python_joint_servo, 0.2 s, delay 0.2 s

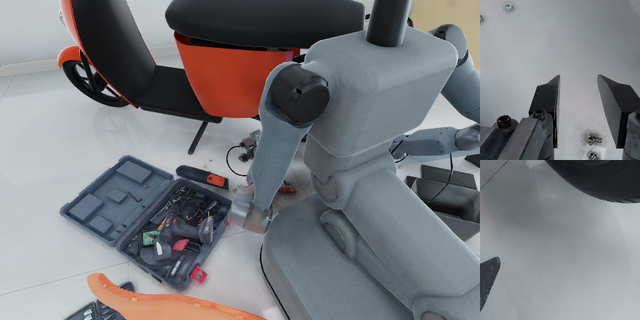R joints -105 55 30 92 24 6 -12, 290 -335 98, 76 22 -60, 28 -96 0, 101. L joints 68 -72 10 -93 -44 20 -49, 434 107 99, 68 7 -73, 11 -99 0, 28. Camera -390 541 1033, 62 -32 -71, -46 -89 0
right.servo_j([-1.837, 0.966, 0.529, 1.608, 0.420, 0.109, -0.203])
right.gripper.move(0.101)
left.servo_j([1.180, -1.260, 0.176, -1.623, -0.765, 0.341, -0.851])
left.gripper.move(0.028)

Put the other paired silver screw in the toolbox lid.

left.servo_j([1.132, -1.370, 0.276, -1.480, -0.729, 0.270, -0.885])
